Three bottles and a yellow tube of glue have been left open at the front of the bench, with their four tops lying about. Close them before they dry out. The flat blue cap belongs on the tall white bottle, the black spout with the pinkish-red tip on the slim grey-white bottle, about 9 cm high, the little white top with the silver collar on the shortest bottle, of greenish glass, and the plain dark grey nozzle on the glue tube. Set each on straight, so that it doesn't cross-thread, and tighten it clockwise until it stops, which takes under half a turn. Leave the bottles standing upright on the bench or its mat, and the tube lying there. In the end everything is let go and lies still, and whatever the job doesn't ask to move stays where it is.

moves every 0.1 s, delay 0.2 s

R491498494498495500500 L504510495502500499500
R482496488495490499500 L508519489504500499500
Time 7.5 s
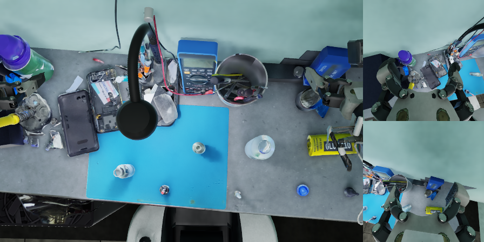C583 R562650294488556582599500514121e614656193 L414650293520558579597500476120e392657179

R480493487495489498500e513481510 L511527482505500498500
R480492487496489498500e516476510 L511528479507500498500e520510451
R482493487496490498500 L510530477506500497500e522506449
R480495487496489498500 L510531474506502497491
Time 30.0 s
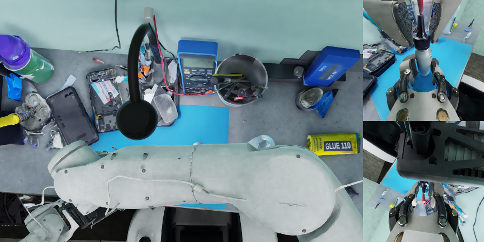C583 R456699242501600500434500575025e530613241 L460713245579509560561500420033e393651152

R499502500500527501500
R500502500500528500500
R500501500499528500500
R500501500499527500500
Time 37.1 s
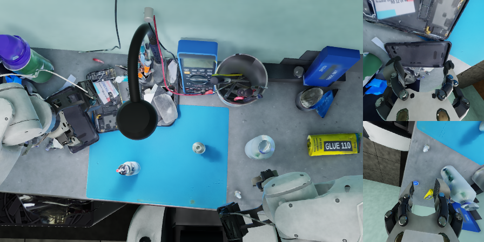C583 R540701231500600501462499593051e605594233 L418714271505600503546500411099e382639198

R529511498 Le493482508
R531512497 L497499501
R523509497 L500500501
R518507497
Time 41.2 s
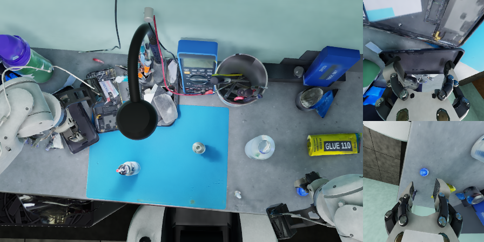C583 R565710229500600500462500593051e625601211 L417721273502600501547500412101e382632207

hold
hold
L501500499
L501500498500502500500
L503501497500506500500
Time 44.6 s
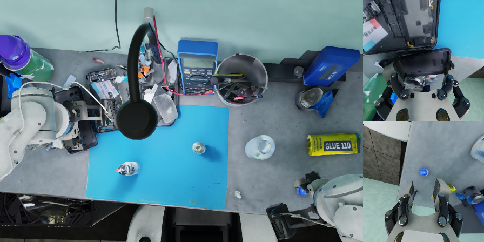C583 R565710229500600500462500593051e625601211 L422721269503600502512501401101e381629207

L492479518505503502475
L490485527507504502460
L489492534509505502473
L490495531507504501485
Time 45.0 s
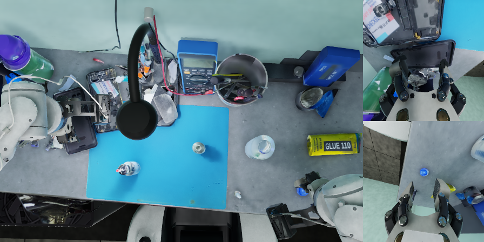C583 R565710229500600500462500593051e625601211 L419714273501600505509505401072e380625208

L492497530507504501473
L491498535509505502474
L493499531508505501485e505496510
L495501531508504501479e506495512
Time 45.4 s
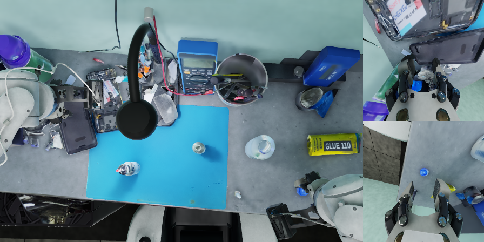C583 R565710229500600500462500593051e625601211 L415713286499599516501517401034e381625210

L494502531508504502481
L497503526506504501491
L498502514503502501500
L500505510502501500500
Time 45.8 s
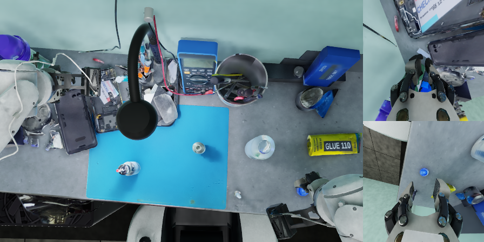C583 R565710229500600500462500593051e625601211 L412713297499596526495526404006e383625213

L500508511503501500500e504496508
L499508509503501501500e504495508
L499505507
L500505505
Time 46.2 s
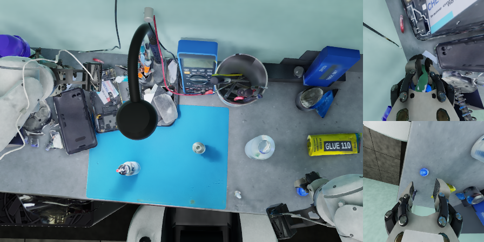C583 R565710229500600500462500593051e625601211 L412716303499595531492531405005e385625216

L500506503
L500506501
L500506500
L500506500e501495504
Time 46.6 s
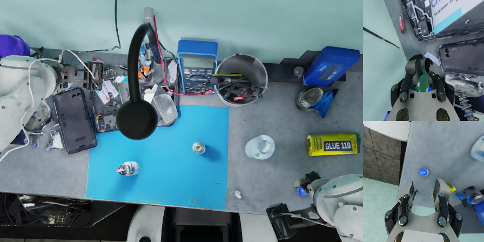C583 R565710229500600500462500593051e625601211 L411719304498595532491531406005e386625218

L500506500e501494504
hold
hold
L501499502
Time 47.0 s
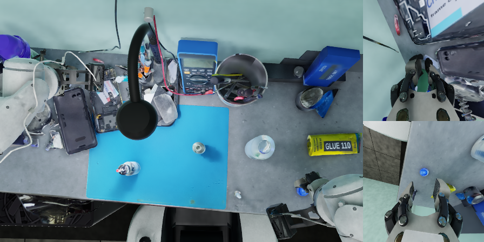C583 R565710229500600500462500593051e625601211 L411721304498595532491531405005e387625219

L501499501
hold
hold
hold
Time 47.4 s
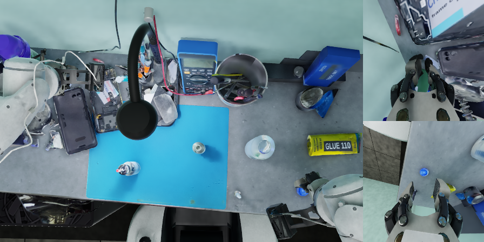C583 R565710229500600500462500593051e625601211 L412721304498595532491531406005e387625219

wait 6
L500503502
L500503502
L500503500
L500503500
L501503500
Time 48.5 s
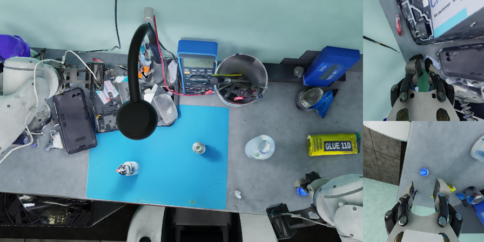C583 R565710229500600500462500593051e625601211 L411722305498595532491532406005e387625220

L503503499
L505503499
L506503499
L505503499
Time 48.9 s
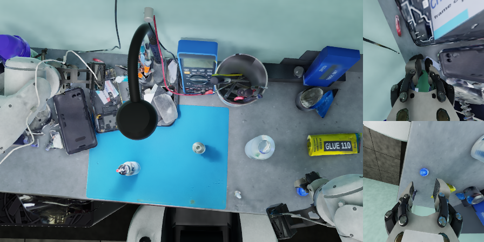C583 R565710229500600500462500593051e625601211 L412722305498595532491532406005e388625220

L506503498
L507503497
L507503497e501495503
L507503497e501494504
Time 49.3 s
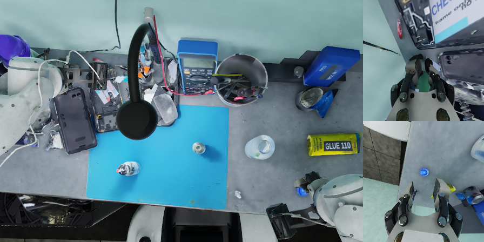C583 R565710229500600500462500593051e625601211 L413722305498595532491532406005e388626220

L507503496
L505503496
L503503497
L502503498
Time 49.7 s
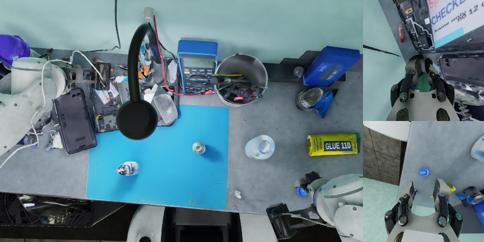C583 R565710229500600500462500593051e625601211 L415722305498594533492532406005e389624222

L502503498
L500500500
hold
hold
hold
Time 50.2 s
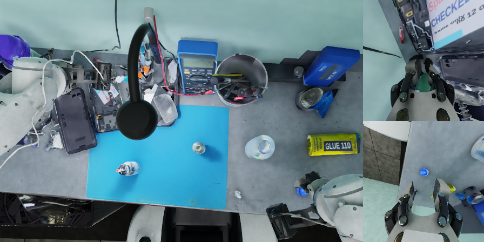C583 R565710229500600500462500593051e625601211 L415722305498595532491532406005e389624222

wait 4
L497497501501500501500
L494495502501501503500
L489494504501503506500
L487495505502504506500
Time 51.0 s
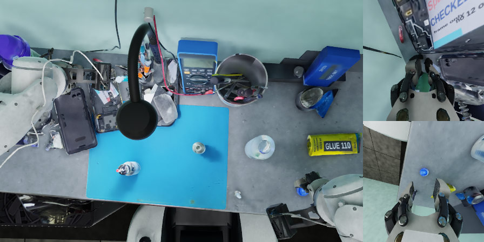C583 R565710229500600500462500593051e625601211 L415722305497595532490532406005e389624222

L488497504502503505500
L492498502501501503500
L494499503501501503500
L493499503501502504500e502494504
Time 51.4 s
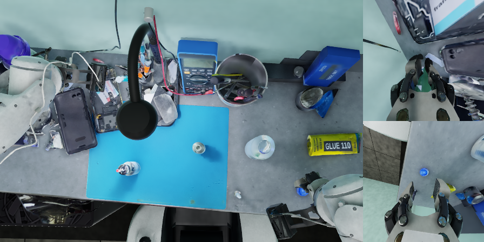C583 R565710229500600500462500593051e625601211 L410721306492594534484532407005e388623222

L494500503501502503500e502493505
L495499504501502502500
L494499503501501502500
L496500503501501502500
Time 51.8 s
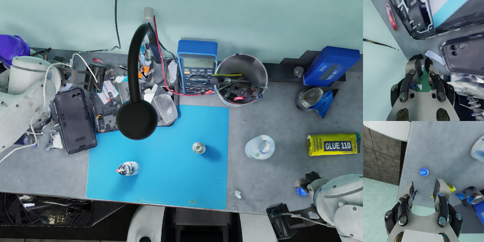C583 R565710229500600500462500593051e625601211 L408721307489593534481532407005e389621223

L496502502
L498501502
hold
hold
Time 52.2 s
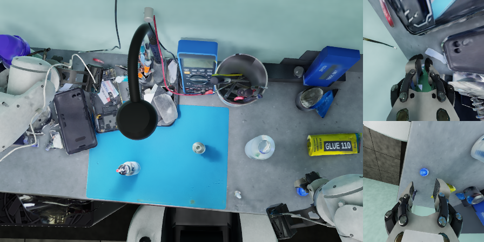C583 R565710229500600500462500593051e625601211 L406722307487593535479532408005e389621223

hold
L501500500
L501501499
L502501498
L502501498
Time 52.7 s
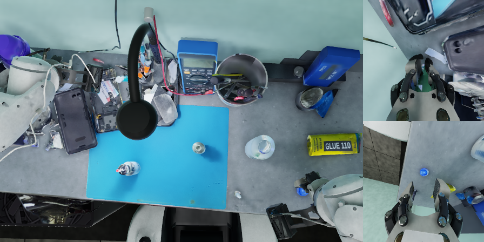C583 R565710229500600500462500593051e625601211 L406722307487593535479532408005e389621223

L503501498
L504501498
L507501498
L510501498
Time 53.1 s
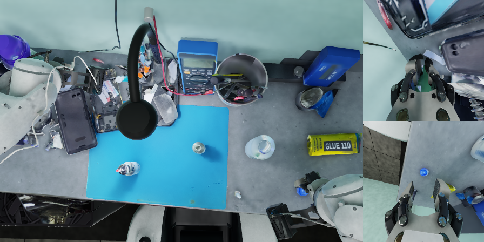C583 R565710229500600500462500593051e625601211 L407722307487593535478532408005e389621223

L508501499e504497505
L507501499e503496505
L507500497
L508500496
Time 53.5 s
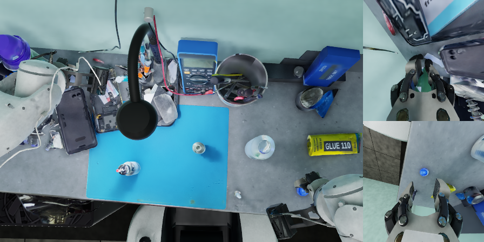C583 R565710229500600500462500593051e625601211 L409723306487593536479532408005e390621224

L506501498
L505501499
L506501498
L507502498
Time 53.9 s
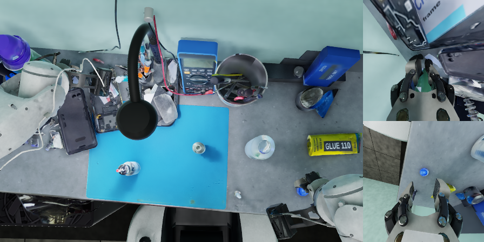C583 R565710229500600500462500593051e625601211 L411723306487593535478532408005e390621224

L505502498
L503502498
L502501498
L502501498
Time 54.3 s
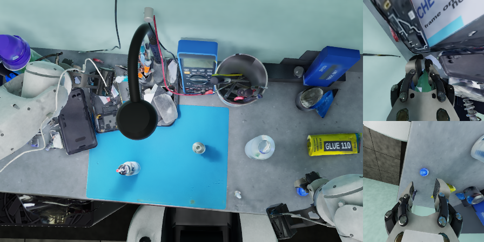C583 R565710229500600500462500593051e625601211 L412723306487592536478533408005e390621225

L500500500
L500500500
hold
hold
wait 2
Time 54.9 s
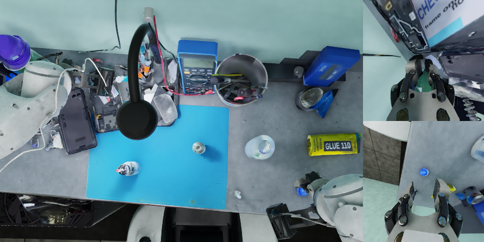C583 R565710229500600500462500593051e625601211 L412723306487593536479532408005e390621224

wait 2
L502490495499500496500
L504479491497500492500
L505469491496498488500
L508466490495496484500
L509467487496494483500
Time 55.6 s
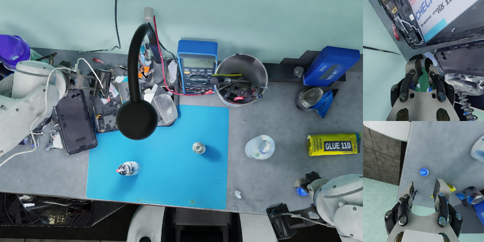C583 R565710229500600500462500593051e625601211 L413720303493594532480530407005e388619223

L510469485496493484500
L513473482496493484500
L515474482497493484500
L515476480497493484500
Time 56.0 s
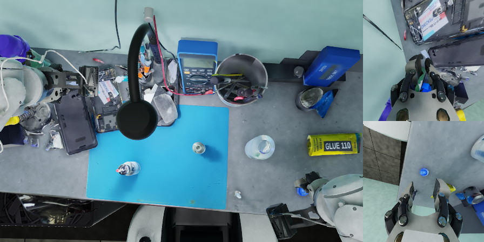C583 R565710229500600500462500593051e625601211 L419706295516596525497525403005e380613214

L516477479498493484500
L517478478498493483505
L518479476498494483505
L517480477499493483510
